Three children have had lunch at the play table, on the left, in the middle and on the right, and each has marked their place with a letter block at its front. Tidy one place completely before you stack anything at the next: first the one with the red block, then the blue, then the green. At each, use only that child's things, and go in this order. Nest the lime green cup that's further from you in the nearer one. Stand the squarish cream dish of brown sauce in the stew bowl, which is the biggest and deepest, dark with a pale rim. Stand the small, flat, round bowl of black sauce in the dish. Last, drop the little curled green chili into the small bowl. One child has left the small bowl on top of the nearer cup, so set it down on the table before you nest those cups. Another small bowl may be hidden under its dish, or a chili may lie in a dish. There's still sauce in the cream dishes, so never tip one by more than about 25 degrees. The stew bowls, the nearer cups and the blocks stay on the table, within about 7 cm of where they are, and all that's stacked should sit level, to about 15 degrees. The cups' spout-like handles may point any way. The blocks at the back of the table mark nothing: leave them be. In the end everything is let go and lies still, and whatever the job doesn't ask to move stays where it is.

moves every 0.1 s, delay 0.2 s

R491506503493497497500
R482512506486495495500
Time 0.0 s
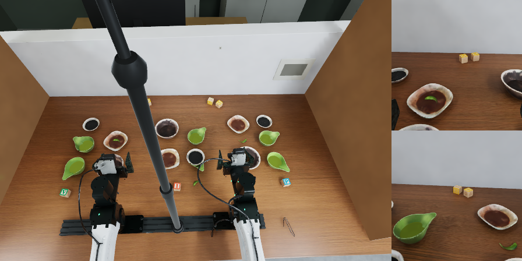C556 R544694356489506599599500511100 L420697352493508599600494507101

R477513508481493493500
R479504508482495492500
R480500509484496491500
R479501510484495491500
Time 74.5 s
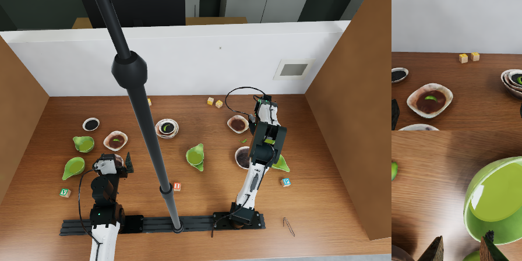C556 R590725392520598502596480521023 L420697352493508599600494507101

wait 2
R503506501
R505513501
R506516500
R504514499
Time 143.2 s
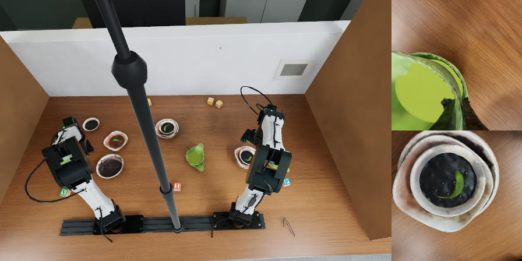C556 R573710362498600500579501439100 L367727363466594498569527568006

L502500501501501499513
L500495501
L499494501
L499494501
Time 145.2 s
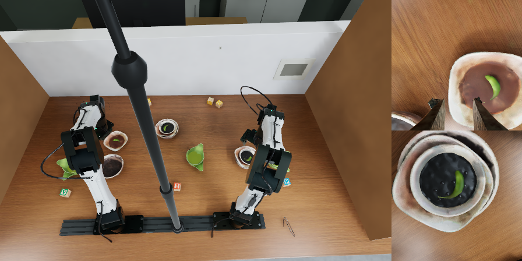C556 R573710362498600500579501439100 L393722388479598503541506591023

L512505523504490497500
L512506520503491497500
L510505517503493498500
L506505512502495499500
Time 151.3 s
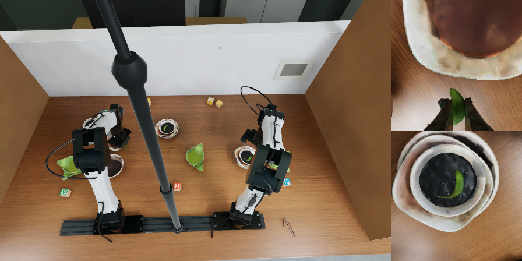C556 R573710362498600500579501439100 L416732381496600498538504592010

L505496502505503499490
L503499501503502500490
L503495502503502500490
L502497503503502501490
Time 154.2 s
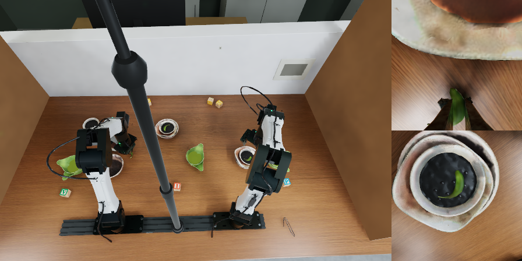C556 R573710362498600499579501439100 L421740377499600497544502590010

L499499502
hold
hold
hold
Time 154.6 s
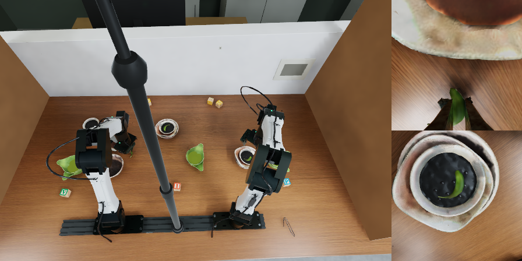C556 R573710362498600499579501439100 L421739378499600499544502590010

hold
L499501499499500500518
L499501499499500500518
L500501499499500500514
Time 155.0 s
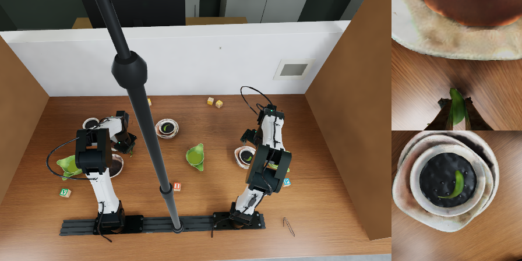C556 R573710362498600499579501439100 L421739378499600499544501590012

L500501498
L500501499
hold
L499482509505500500500
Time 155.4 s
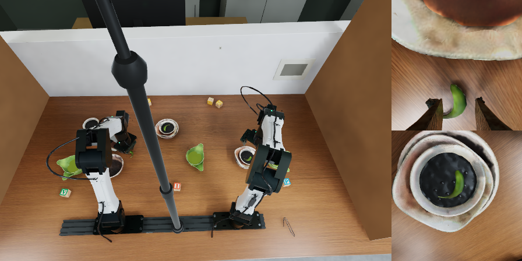C556 R573710362498600499579501439100 L421739378499600499544501590027

L498464519510500500500
L492454511512501498500
L487451500512503495500
L475466491513505490500
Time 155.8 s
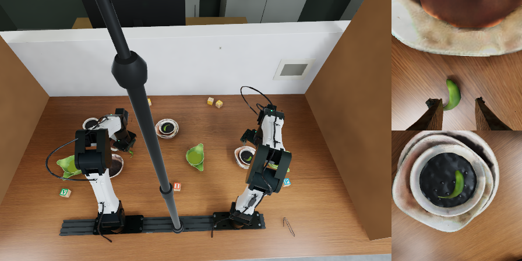C556 R573710362498600499579501439100 L421734380499600503544498590027

L467482490515507487500
L479498488509507489500
L482508488509510488490
L480510492512511487490
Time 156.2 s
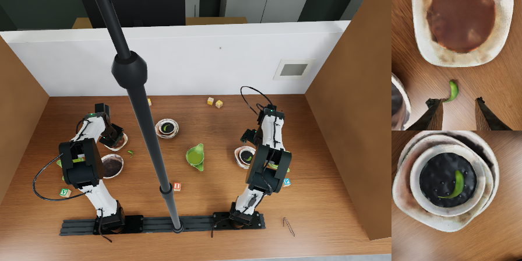C556 R573710362498600499579501439100 L409721380505598519543481588027

L481509491511509488495
L479508492512510488500
L480509494514511487500
L481510494513510487500
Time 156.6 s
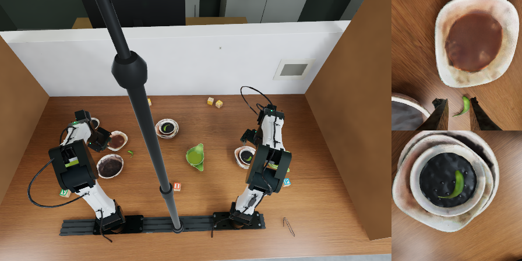C556 R573710362498600499579501439100 L399723379515594530545467583018

L488518494511510487500
L495523496509510487500
L496522497509509488500
L497520497508507489500
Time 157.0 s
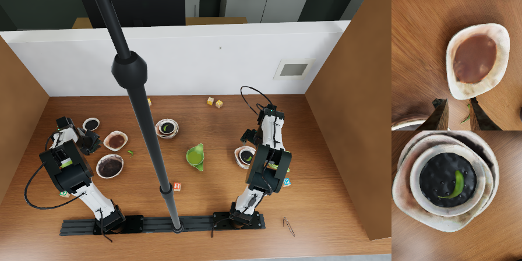C556 R573710362498600499579501439100 L389723378524588541547452574018

L499516499507506491500
L504515501505505492500
L507514503504503494500
L508514505502502495500
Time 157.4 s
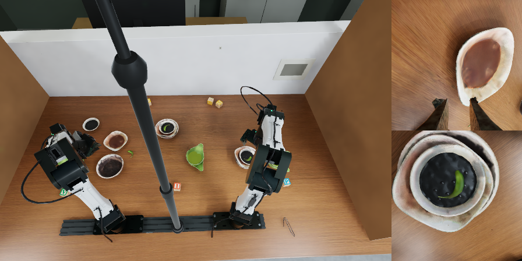C556 R573710362498600499579501439100 L386727378532583545547445569018

L509516503501501495500
L511518501499501494500
L511517499499501494500
L512516498498501493500
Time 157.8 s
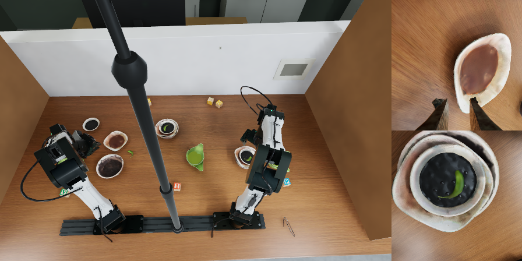C556 R573710362498600499579501439100 L385729380532582548548442566018

L511514497498501493500
L511514497498500493500
L511512497499500494500
L511512497499500494500
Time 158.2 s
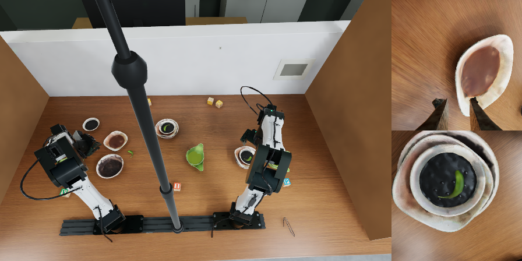C556 R573710362498600499579501439100 L385730380533582548548442566018

L510511496498500494500
L508509497498500496500
L504504498
L502501499
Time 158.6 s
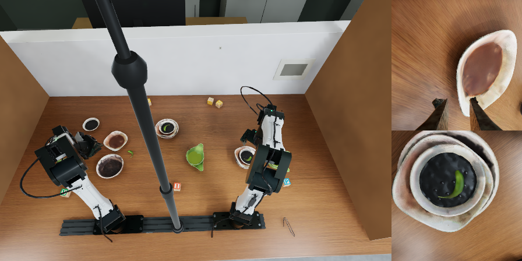C556 R573710362498600499579501439100 L387732380536581547546441566018

hold
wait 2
L502505503
L504511506
L506514507
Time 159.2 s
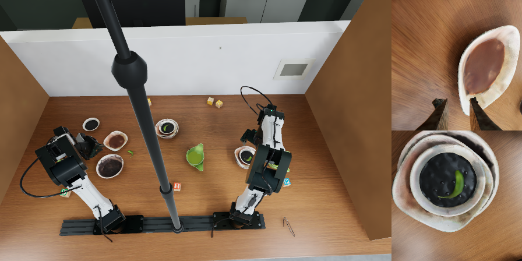C556 R573710362498600499579501439100 L387733380537580547546441566018

L507515505
L505512504
L502508502
L502507502
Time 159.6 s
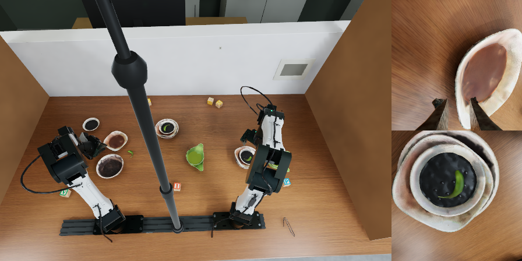C556 R573710362498600499579501439100 L390736382537580547546440565018

L502508502
L503509503
L503510503
L501508502
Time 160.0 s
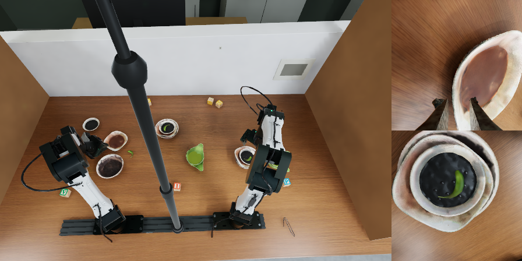C556 R573710362498600499579501439100 L391738384537580547546440565018

L500506500
L498504499
L498504499
L498504499
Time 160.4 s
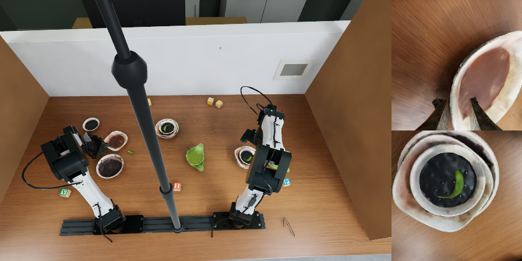C556 R573710362498600499579501439100 L392739384538580547545440566018

L498504499
L498503499
L498502499
hold
hold
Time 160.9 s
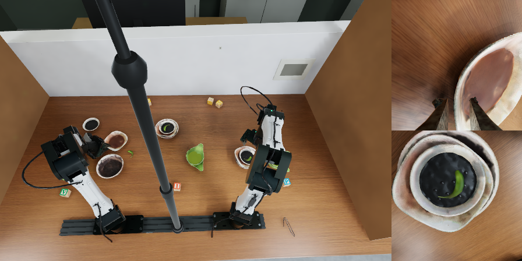C556 R573710362498600499579501439100 L392740384537580547545441566018

hold
hold
L500500500501500500482
L500500500501500500482
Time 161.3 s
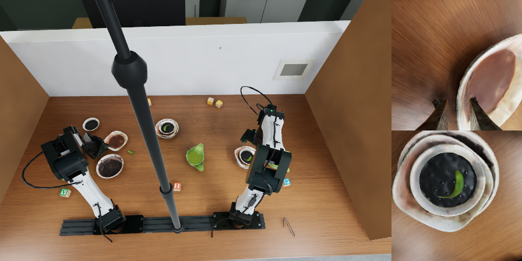C556 R573710362498600499579501439100 L391740384537581546546441567018

L501501498500501499493
L499503497498500501493
L499503497498500501493
L494482504503500504493
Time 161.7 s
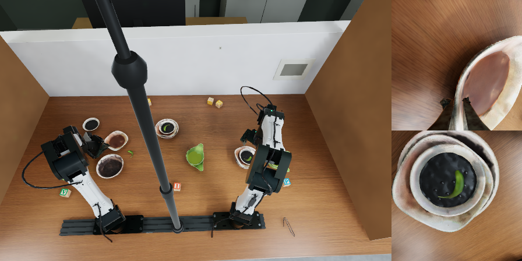C556 R573710362498600499579501439100 L392740385538579548545439565007

L489460513508500507493
L493446498506498505493
L496437485505497504494
L499443476507496503495
L499452472509495503495
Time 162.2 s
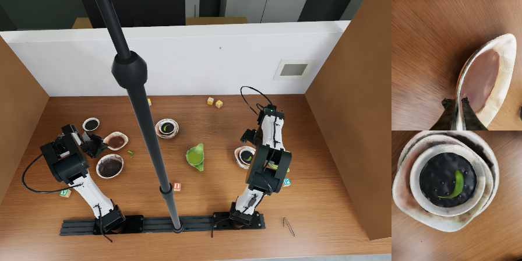C556 R573710362498600499579501439100 L392734382537581546545441567005

L501462468508495501495
L503472466508496500496
L503477466509497501496
L505480465509497500496
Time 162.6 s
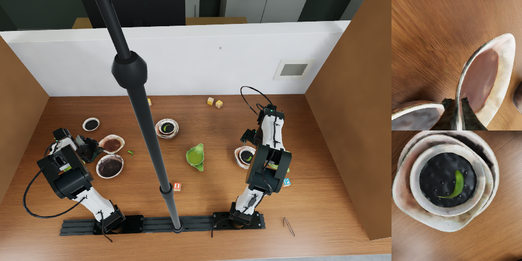C556 R573710362498600499579501439100 L393724370532581548541442570005

L504481480509499500496
L504480481510500500496
L505481479510500500496
L505482476510499500496
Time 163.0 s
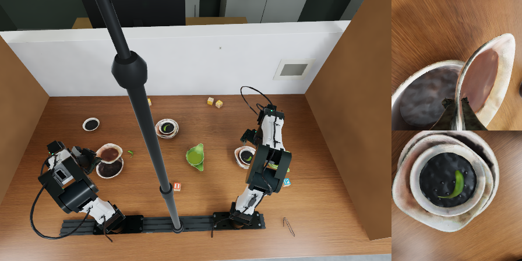C556 R573710362498600499579501439100 L393724357529582550537442573005

L504482482511500501496
L502482493511501502496
L502486497510501501496
L502489498509501500496
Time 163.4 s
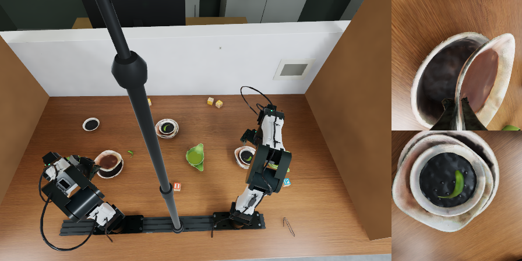C556 R573710362498600499579501439100 L395723347528581551534442574005

L503491497509501499496
L502490499509501500496
L501487503509501500496
L501488506509501500496
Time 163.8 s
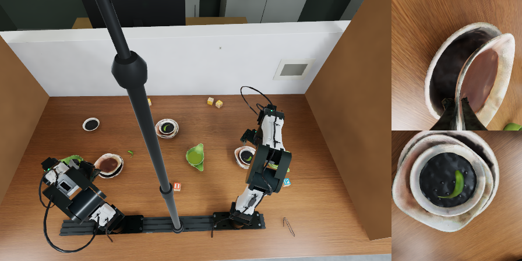C556 R573710362498600499579501439100 L395725344529581551533441574005

L501490507508501500496
L501493507508501499496
L499494508508501499496
L499493508508501499496
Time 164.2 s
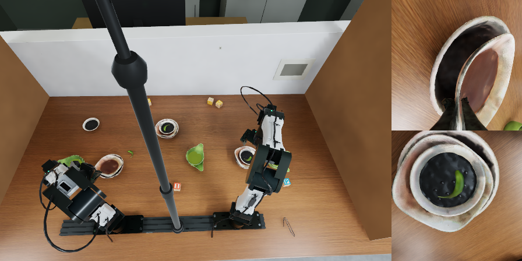C556 R573710362498600499579501439100 L396726342530581551532441574005

L499492508508500499496
L499490508508500500496
L498489509508500500496
L498488509508500500496
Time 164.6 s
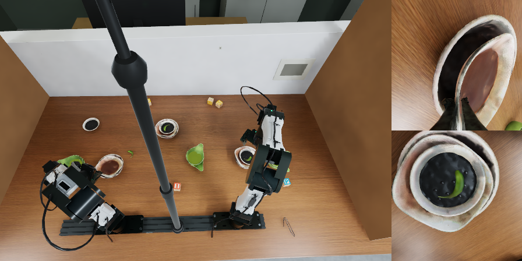C556 R573710362498600499579501439100 L396727342530581551532441574005

L498488509508500500496
L499489508507500500496
L499491506505500500496
L499492504504500501496
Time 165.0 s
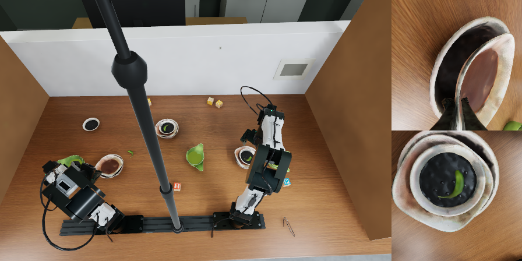C556 R573710362498600499579501439100 L396727343531579553532439572005

L498494503
L498496502
L498499501
hold
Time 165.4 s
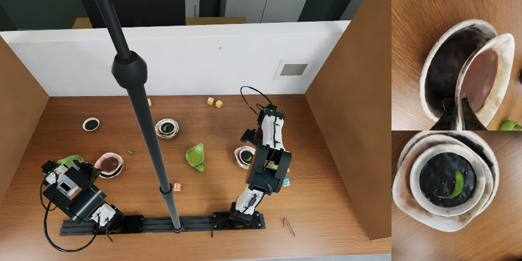C556 R573710362498600499579501439100 L396725344531577556532436570005

hold
L497504500503500499496
L496506501507500498496
L500508500506501496496
L507513498503502495496
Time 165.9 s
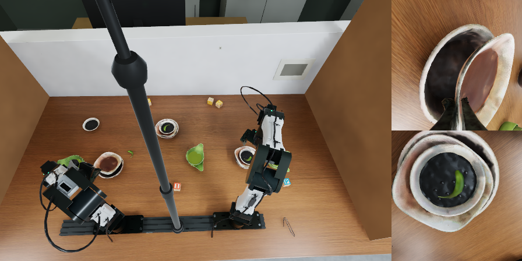C556 R573710362498600499579501439100 L394725345529575559532434568005

L508514498501502495496
L507515497500501496496
L507516497500501496496
L508513496499501496496
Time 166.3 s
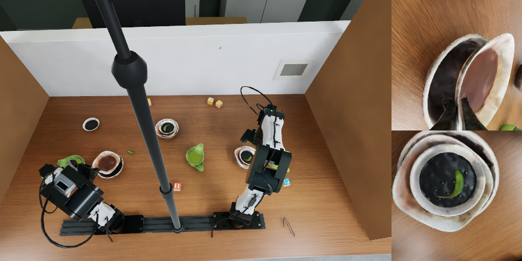C556 R573710362498600499579501439100 L393726346530572563532431564005

L508510496499501495496
L507508497499501496496
L507508497498501496496
L507508497498501496496
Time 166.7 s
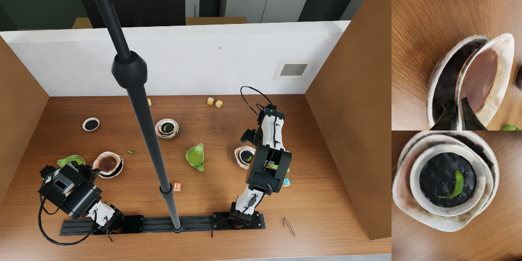C556 R573710362498600499579501439100 L393728346530571563532430564005

L507508497498501496496
L506506497499500497496
L505504498
L503502499
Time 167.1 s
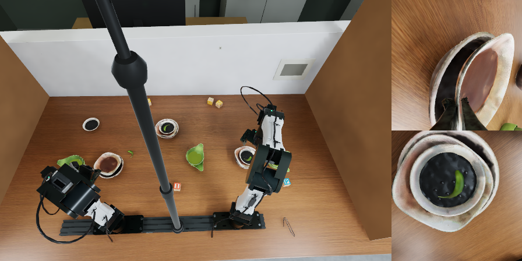C556 R573710362498600499579501439100 L394729345532571563531430564005

hold
hold
hold
L500500500500500500514
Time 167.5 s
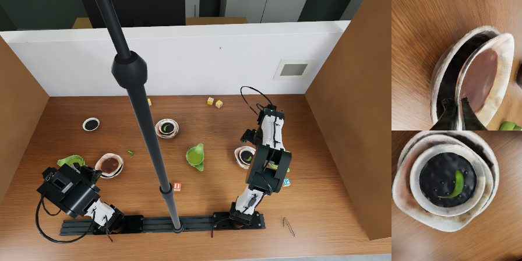C556 R573710362498600499579501439100 L395730345533571562530430564005

L500500500500500500510
L500500500499500500506
hold
hold
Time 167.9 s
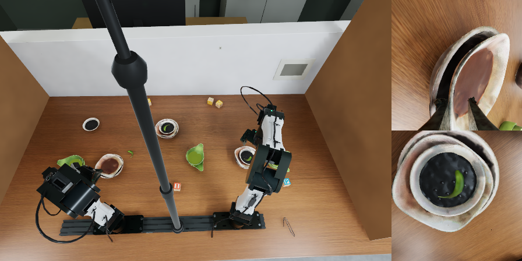C556 R573710362498600499579501439100 L395730345533571563530429564015

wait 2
L488487497502499505505
L476474494505499510506
L476469491505500511511
L480469492504502510508
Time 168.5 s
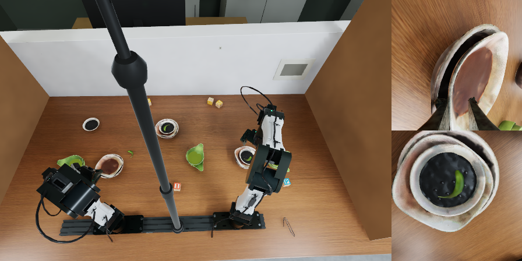C556 R573710362498600499579501439100 L395729343533571562528429565018

L486464503502506511500
L485455514500508515500
L479459528500508520540
L478470536499507521540
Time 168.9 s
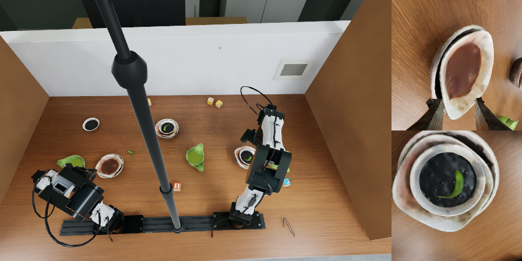C556 R573710362498600499579501439100 L392721341531571563531430564027

L479483537496505517540
L482490525496501511535
L480496526496500511522
L478498531496501512506
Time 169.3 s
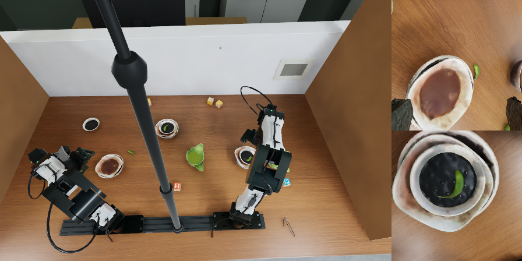C556 R573710362498600499579501439100 L387711353525575561550436559086

L476497539496503514500
L479497529496501511500
L478497529496501512500
L476497534497501513500
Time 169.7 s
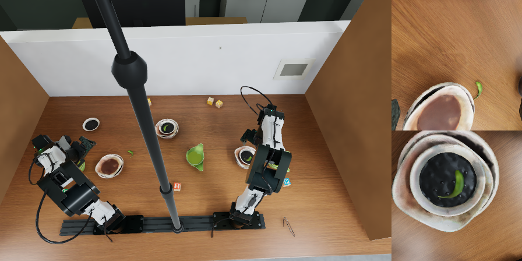C556 R573710362498600499579501439100 L383711363520579558558443558100

L474496542497503515500
L479497530497501512500
L478497531498501513500
L476496535498502514500
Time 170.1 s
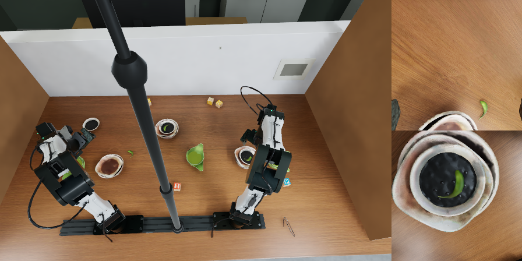C556 R573710362498600499579501439100 L379712374515582555566450557100

L474495543498503516500
L478496531498502513500
L478496531498502514500
L476496535498503515500
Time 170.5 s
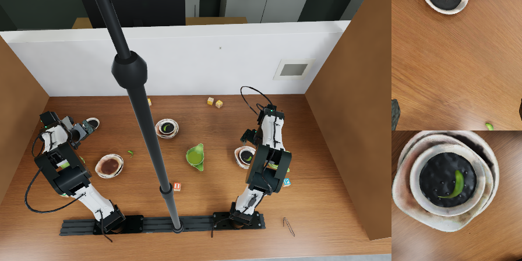C556 R573710362498600499579501439100 L375712385509584553572458555100

L475497542497505516500
L480499530497504513500
L480499529497504514500
L478498533496504515500
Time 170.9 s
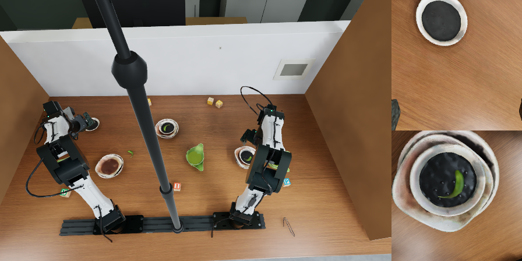C556 R573710362498600499579501439100 L370712397502586552578466552100

L476498541497505517500
L481500531497504514500
L482509526497504515500
L480516526497504516500
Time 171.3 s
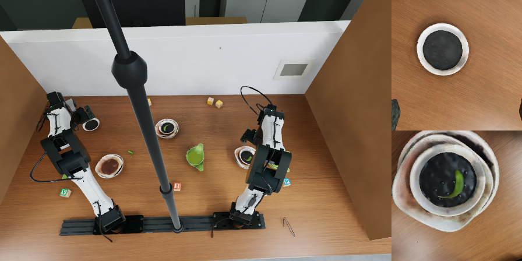C556 R573710362498600499579501439100 L365712408496586550584476549100

L479521530497505517500
L483518524496504514500
L485517518497503513500
L486512514498502512500
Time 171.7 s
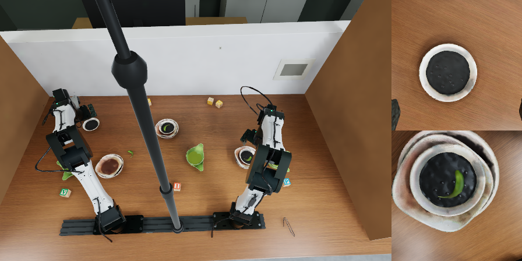C556 R573710362498600499579501439100 L362718416489587548588486545100

L487511513499502511500
L488512511499502509500
L490510510499502508500
L491508508499501507500
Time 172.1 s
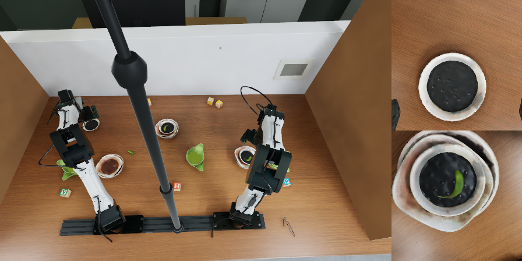C556 R573710362498600499579501439100 L360724420485587547590493542100

L493505507499500506500
L494504505499500506500
L494505505499500505500
L494507503499500505500
